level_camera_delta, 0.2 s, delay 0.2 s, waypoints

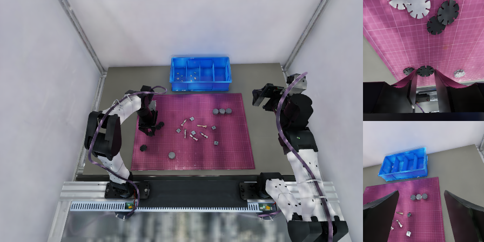R 299 635 464, -6 17 98, 96 28 1, 84. L -196 898 434, 9 100 -1, 99 -9 -6, 29. Camera 957, -4 88 48, 100 4 0

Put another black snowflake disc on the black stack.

R500500500 L475510465501512501495
